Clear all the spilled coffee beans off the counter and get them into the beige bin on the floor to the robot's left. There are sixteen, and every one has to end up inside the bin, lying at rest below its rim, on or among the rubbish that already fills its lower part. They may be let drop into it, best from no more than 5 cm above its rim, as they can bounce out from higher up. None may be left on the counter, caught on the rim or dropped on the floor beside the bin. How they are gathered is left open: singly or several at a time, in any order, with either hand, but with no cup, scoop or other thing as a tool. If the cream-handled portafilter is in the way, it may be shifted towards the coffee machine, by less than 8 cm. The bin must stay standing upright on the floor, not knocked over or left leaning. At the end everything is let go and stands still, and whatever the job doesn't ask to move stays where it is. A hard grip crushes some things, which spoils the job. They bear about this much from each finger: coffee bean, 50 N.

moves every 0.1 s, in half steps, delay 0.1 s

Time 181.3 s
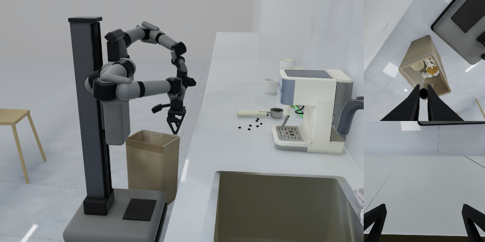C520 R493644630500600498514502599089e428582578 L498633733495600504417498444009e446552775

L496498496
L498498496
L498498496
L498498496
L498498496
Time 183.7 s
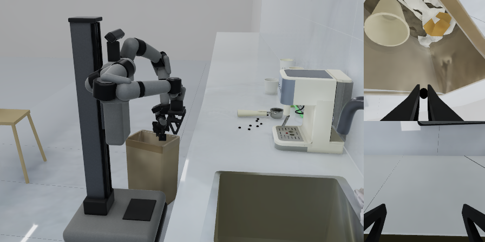C520 R493644630500600498514502599089e428582578 L461713780472584547405483474009e467591770

L506502501
L504502502
hold
hold
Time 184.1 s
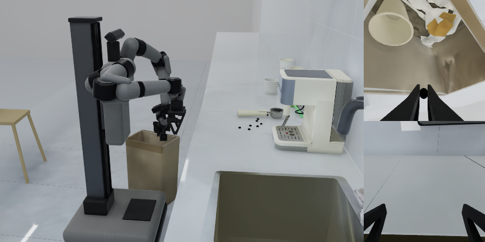C520 R493644630500600498514502599089e428582578 L462713780473584547405484474009e467591770

hold
L500460500500500500516
L500420500500500500516
L531400485491490491512
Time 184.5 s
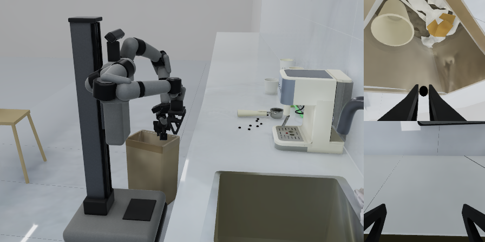C520 R493644630500600498514502599089e428582578 L462709779474585546404484475017e466587771

L556404476484478482500e435410535
L568406463479472476500e425420536
L564408461480472478500
L557408466480472482500
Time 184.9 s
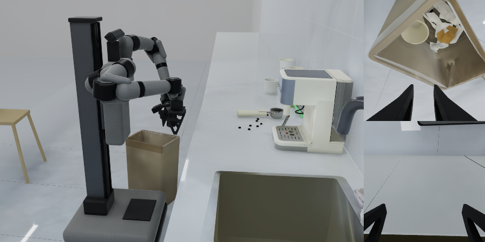C520 R493644630500600498514502599089e428582578 L475691773481593533407494465023e456571776

L558410460478472480500
L568408455477472476500
L562410455478472478500
L560412456476474480500
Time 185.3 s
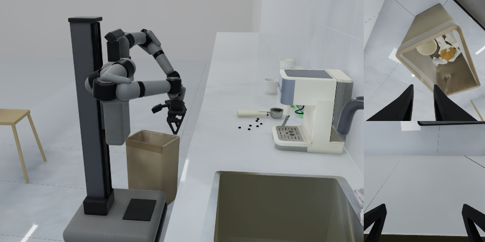C520 R493644630500600498514502599089e428582578 L488673765491598517415501448023e445560778

L560412456476474480500
L558412456478474480500
L559412454478476480500
L560414458478474480500
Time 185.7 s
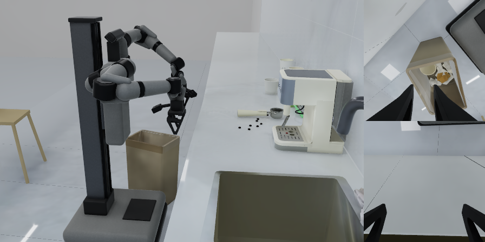C520 R493644630500600498514502599089e428582578 L502656756505600500425504433023e439556778

L560414462480474480500
L563414465480474480500
L563414465480474480500
L564414461478474478500
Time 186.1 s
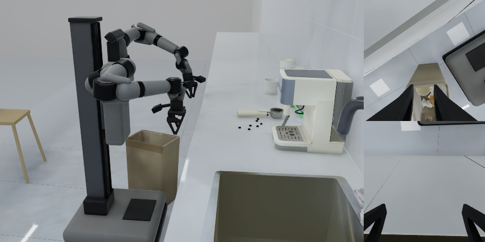C520 R493644630500600498514502599089e428582578 L515638747521597487439503421023e437553778

L566414459478474478500
L539448474487486487500
L511482489496496496500
L494504499
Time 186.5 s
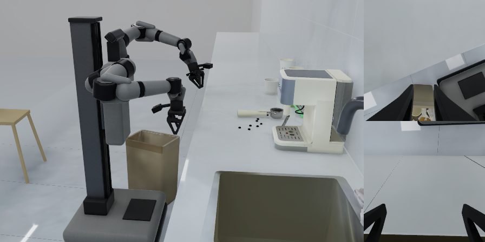C520 R493644630500600498514502599089e428582578 L526624741536591480450501413023e438551777

L494506501
L494506501
L494506501
L496504500
hold
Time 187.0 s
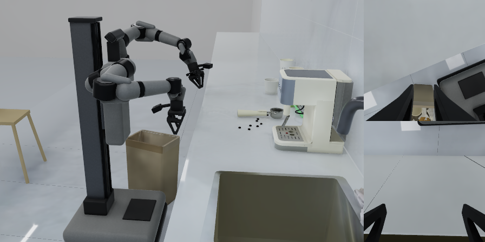C520 R493644630500600498514502599089e428582578 L526624741536591480450501413023e438551777

hold
L506498499502502500500e506500499
L532492495505504493500e523502494
L569484483509508487500e549504487
L603476467510512481500e576510478
L627472446512516477500e595520470
L643472423509518473500e608530458
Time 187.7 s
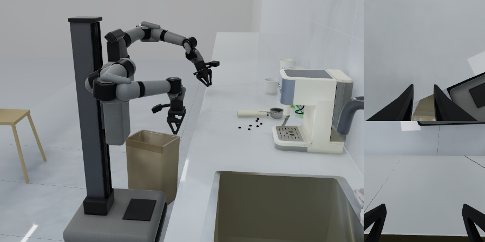C520 R493644630500600498514502599089e428582578 L541620738544588484447511416023e448553774

L648474400505518471500e615542448
L649476382499516472500e616554436
L643482368491512475500e613566426
L628494362486508477500e604574417
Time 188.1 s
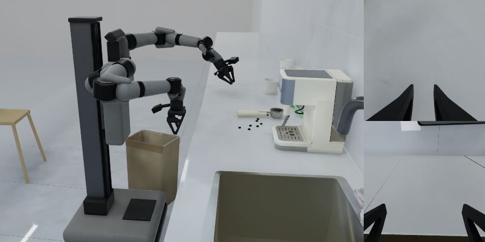C520 R493644630500600498514502599089e428582578 L571612721560578482443525422023e469561763

L608512362480504484500e591580410
L589530372477500490500e575582406
L572546384476496497500e560582405
L551566394474494503500e545578409
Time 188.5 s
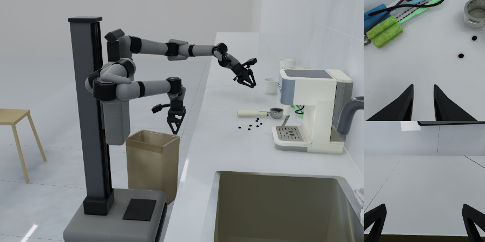C520 R493644630500600498514502599089e428582578 L593612697568567472445522419023e485575747

L530580404477494508500e531568414
L516582420479494512500e520558423
L507572435483494512500e513546436
L501558448487496511500e507534451
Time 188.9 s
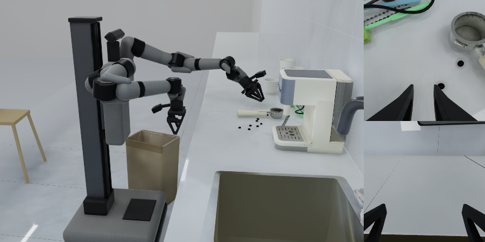C520 R493644630500600498514502599089e428582578 L600626681567566466449507414023e492587732

L496538464491498507500e503520470
L496516482494500505500e501508490
L500504496
hold
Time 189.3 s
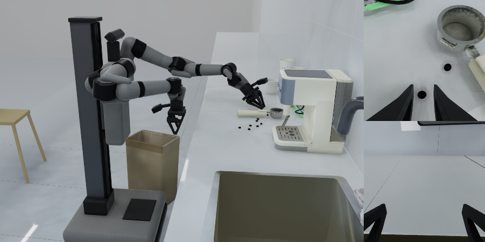C520 R493644630500600498514502599089e428582578 L599632675565567464450501413023e493591726

hold
hold
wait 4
L500508500
L500516500
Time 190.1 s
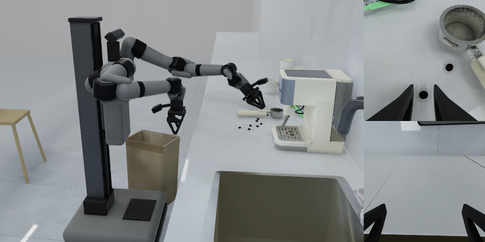C520 R493644630500600498514502599089e428582578 L600632676564567463450501413023e493591726

L500520500
L500520500
L500516498
L500514498
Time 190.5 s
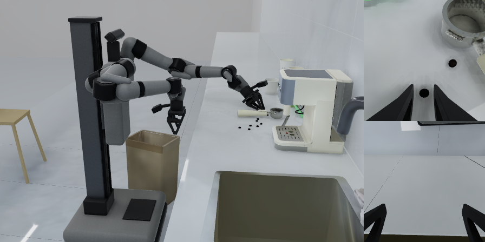C520 R493644630500600498514502599089e428582578 L599636676564568464451500413023e493592726

L502506498502500498483
L500506498502500498483
L498506496500500500491
L498506496
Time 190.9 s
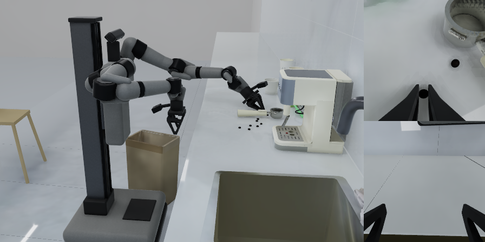C520 R493644630500600498514502599089e428582578 L600637676565567464451501413010e493593726

L498506498
L498506498
L490474501
L482442504
L458414522
L439406547
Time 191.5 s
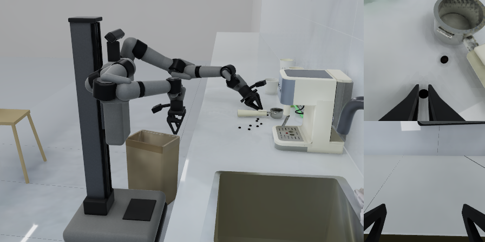C520 R493644630500600498514502599089e428582578 L596633675563568462450499413010e492594729

L458442541
L489488531
L502510518
L501500508
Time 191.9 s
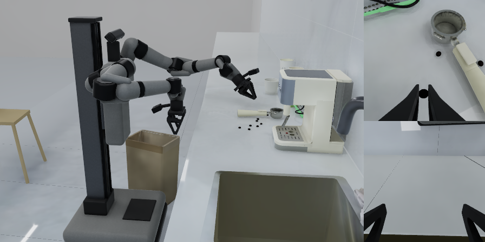C520 R493644630500600498514502599089e428582578 L589622680564567463450500413010e490594740

L500494504
L502492504
L502494504
L502496504
hold
L494494503504504500490e499494506
L474482503514514499490e494476523
L443472508528528497490e485448546
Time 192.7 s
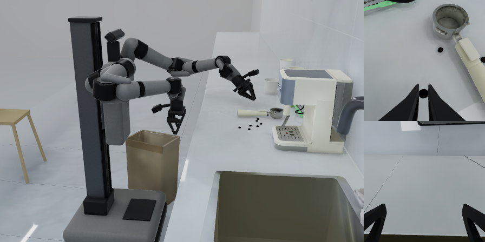C520 R493644630500600498514502599089e428582578 L588623681563569464449502414010e490593741

L407464518538538500490e472422563
L374478547547540509490e456404577
L344508589555536522490e437392585
L314532626556530534490e416390585
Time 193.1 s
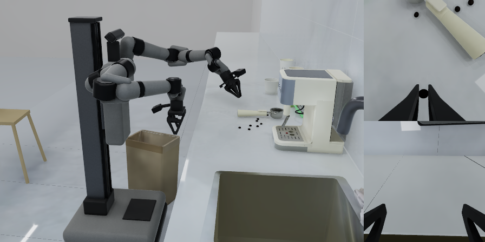C520 R493644630500600498514502599089e428582578 L567622686550582471428521434010e483579753

L293540652551518543490e398394581
L281536660543508550490e387406572
L282526646535500551490e385424558
L299512614525494546490e392442545
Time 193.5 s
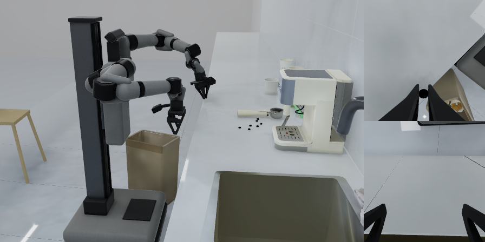C520 R493644630500600498514502599089e428582578 L524632715517599498414514451010e465561768

L339504577514492535490e413460531
L402498540506494521490e442478518
L459496514501498508490e475492509
L488498497
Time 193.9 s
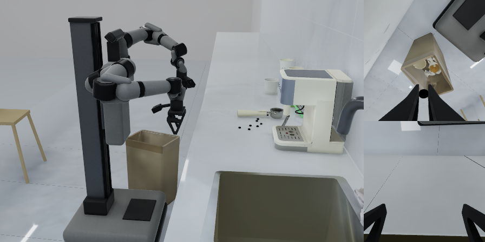C520 R493644630500600498514502599089e428582578 L497633729496600508415501447010e450554774

L493500495
L498500496
L495500494
L495500494
L498500496
hold
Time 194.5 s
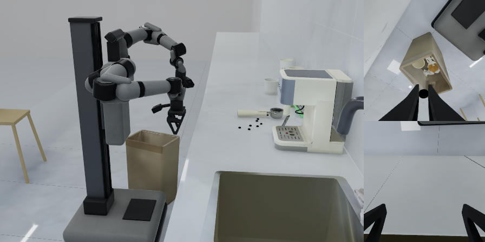C520 R493644630500600498514502599089e428582578 L496633729495600508415500448010e450554774

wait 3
L503520508500498502490e508508499
L510576533507496509490e528528499
L507652570516494516490e554556496
L477724607525496526490e572588494
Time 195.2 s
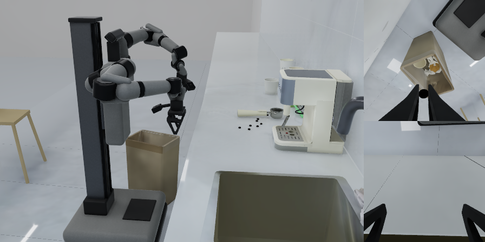C520 R493644630500600498514502599089e428582578 L497642733493599511416500446010e452557774

L436756633533508529490e572610493
L393758652537522530490e563626487
L363730651536534532490e547628485
L361684633529540529490e531620485
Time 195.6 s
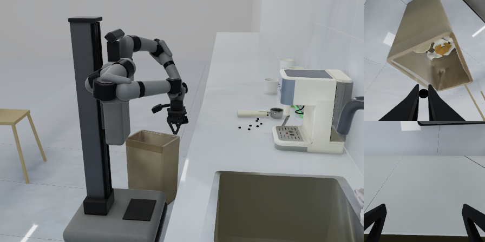C520 R493644630500600498514502599089e428582578 L483689762476591535412495453010e464576772

L386630600518540522490e517596486
L430576558510528515490e507560489
L476532521503514506490e503526494
L510508501
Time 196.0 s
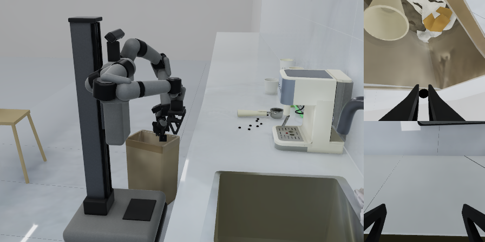C520 R493644630500600498514502599089e428582578 L460712780471581551406484471010e467593770

L508502499
L508500501
L508500501
L508500501
L508502501
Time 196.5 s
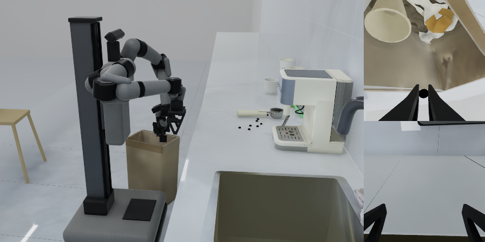C520 R493644630500600498514502599089e428582578 L461713780472581551405485472010e468594770

L504502502
hold
hold
hold
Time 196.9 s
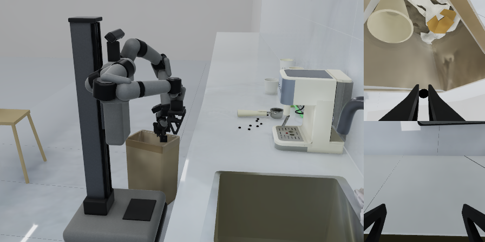C520 R493644630500600498514502599089e428582578 L462713780472581551405485473010e467593770

L502460502500500500514
L500420500500500500514
L521406466491494493513
L541416435485490488500
L547424415479490488500
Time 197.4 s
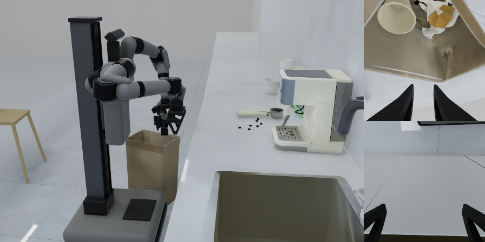C520 R493644630500600498514502599089e428582578 L465700776475584548405488473023e465582772

L549424412479490488500e467446515
L546424417479488488500e464454518
L540426419479490488500
L538426420479490488500
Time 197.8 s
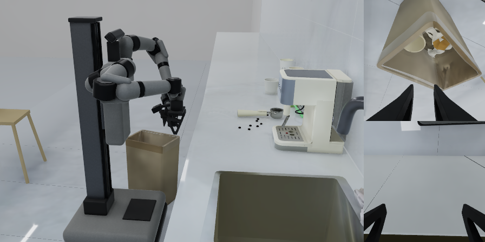C520 R493644630500600498514502599089e428582578 L476686758482593532405493469023e460572774

L541426413477490488500
L545426415477490488500
L542426417479490488500
L539426415479490488500
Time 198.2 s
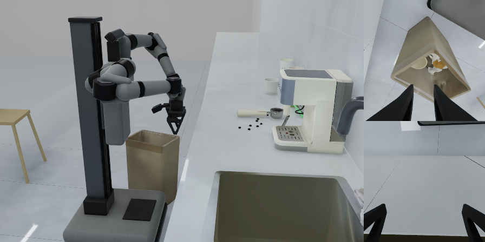C520 R493644630500600498514502599089e428582578 L486672740489598515407495463023e456565774

L544428417479492488500
L544428417479492488500
L541428415478492486500
L541428409478494486500
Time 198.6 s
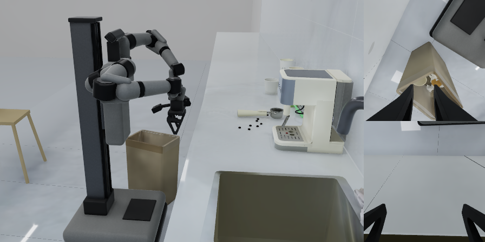C520 R493644630500600498514502599089e428582578 L496658724498600500410498457023e456561773

L543428407477494488500
L545428407477494488500
L547428415478492486500
L547430413478492486500
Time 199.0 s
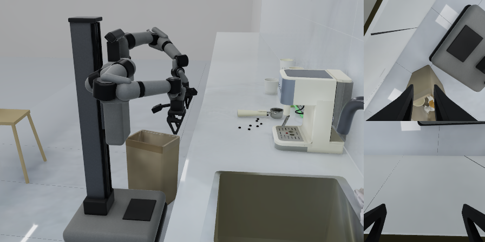C520 R493644630500600498514502599089e428582578 L505643706508598484412500453023e459559770

L547428411476492486500
L547428411476494486500
L545428413478494486500e514470460
L526456445487496493500e507474469
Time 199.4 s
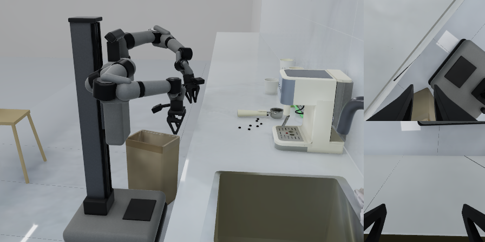C520 R493644630500600498514502599089e428582578 L515629689519593469415500447023e463556765

L506482479
L496500500
L496506502
L496506502
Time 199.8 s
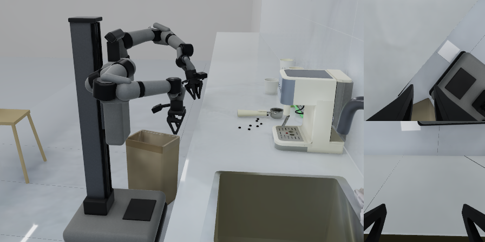C520 R493644630500600498514502599089e428582578 L518624683523591466415502447023e464553762

L494506503
L494504503
L496502502
hold
hold
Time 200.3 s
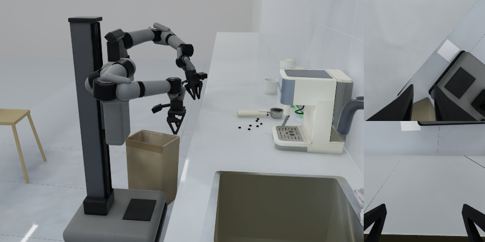C520 R493644630500600498514502599089e428582578 L518624684523591466415502447023e464553762

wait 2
L507500493500502498500e506502497
L530500479499504494500e521510486
L562498455497508486500e543522469
L587492425494512481500e563534451
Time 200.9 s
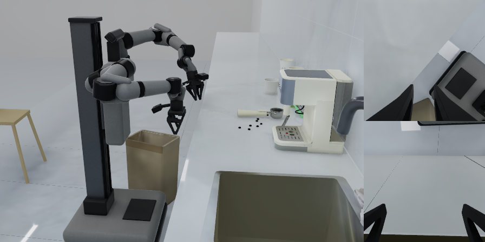C520 R493644630500600498514502599089e428582578 L521625682524591466415503448023e467554760

L600492399492512479500e574548434
L606492378490512479500e580560419
L602494363484512482500e577570407
L593498355482508484500e568576398
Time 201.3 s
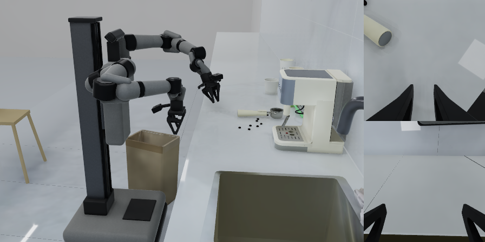C520 R493644630500600498514502599089e428582578 L543622664535584459413513453023e480564747

L580506359481502490500e555580392
L562516363479500496500e541580389
L545528375480498502500e525574393
L529538390483496508500e514564400
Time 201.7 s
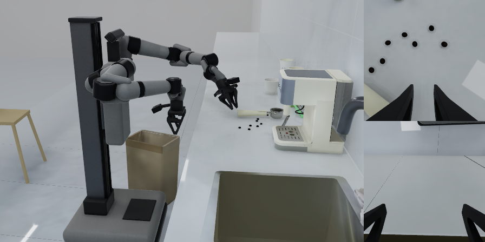C520 R493644630500600498514502599089e428582578 L560623639541576449414513451023e490578728

L512542406485496510500e503554411
L500540422489496511500e496540426
L494534440491498511500e494528442
L492520463495500507500e494516464
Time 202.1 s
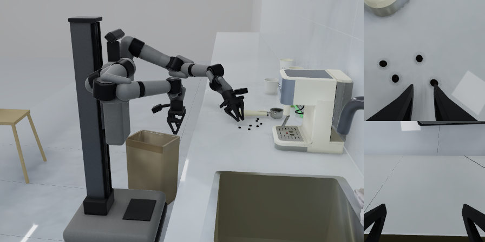C520 R493644630500600498514502599089e428582578 L564631623538574444415503447023e491588712

L496506482e499506486
L501496494
L506494499
L504496500
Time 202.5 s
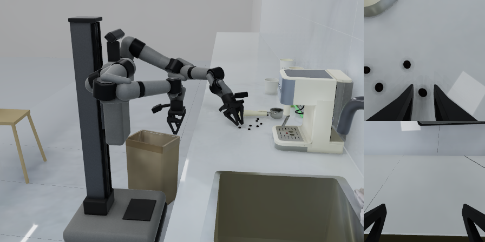C520 R493644630500600498514502599089e428582578 L563633620536574443415501447023e490590708

L504496500
L504494498
L504494498
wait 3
L500506500
L500514500
L500520500
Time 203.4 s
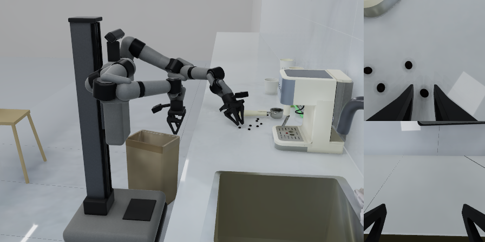C520 R493644630500600498514502599089e428582578 L563633620537574443415501447023e490590708

L500524500
L498522498
L498520498
L498512498500500500483
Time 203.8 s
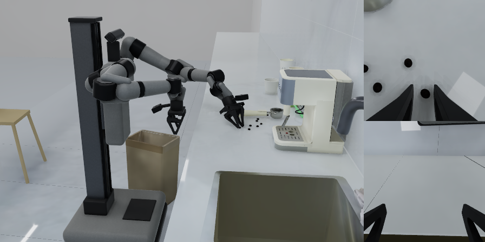C520 R493644630500600498514502599089e428582578 L563637620537573443415500447023e490591708

L498506500500500500483
L498508500500500500491
L498508500
L496508498
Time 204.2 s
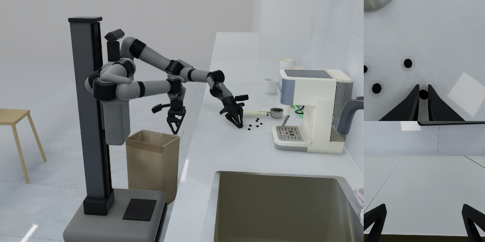C520 R493644630500600498514502599089e428582578 L564637620537573443416501446010e490592709

L496506498
L493476507
L490444515
L474418543
L465408570
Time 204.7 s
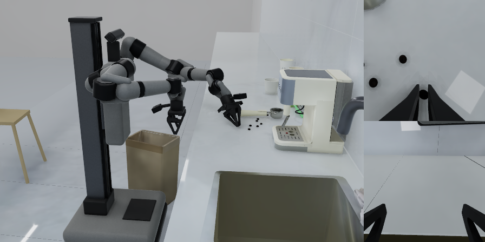C520 R493644630500600498514502599089e428582578 L560633622535574442415499447010e491591711

L480444556
L503486532
L507500507
hold
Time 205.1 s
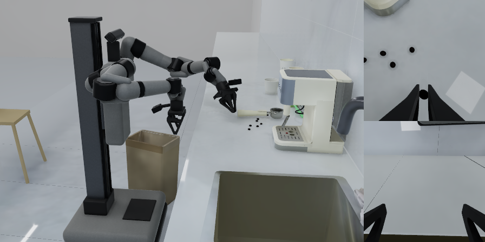C520 R493644630500600498514502599089e428582578 L557622629536573442415500447010e492591721

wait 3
L494496505504502498500e500492504
L481490514511510493500e498476520
L459486532521522488500e496454543
L437478553529532485500e489428564
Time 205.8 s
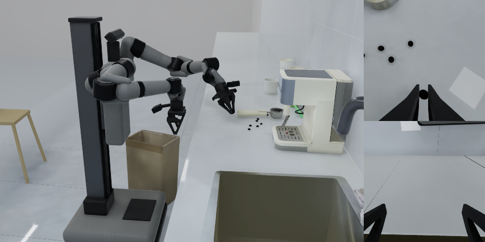C520 R493644630500600498514502599089e428582578 L554623631536575445413505451010e491588724

L418492583537534488500e476408579
L404512617546532495500e461394587
L393524648549526505500e443388590
L381528669548520513500e425390590
